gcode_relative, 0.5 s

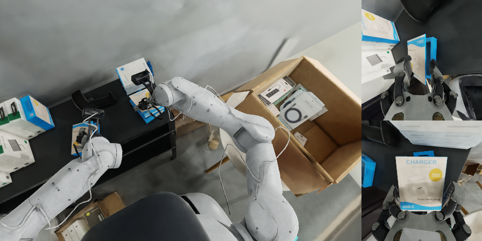R 580 -145 38, 45 35 -83, 16 -94 -31, 120. L 547 118 74, 67 22 -71, -32 -78 -55, 43. Camera 165 -83 862, 31 -18 -94, -49 -87 0

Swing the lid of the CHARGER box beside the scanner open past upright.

T1 G91 G1 X0.0 Y0.0 Z0.0 A0.0 B0.0 C0.0 S120.2
T2 G91 G1 X20.0 Y31.5 Z31.6 A-2.1 B-0.1 C-0.8 S42.3
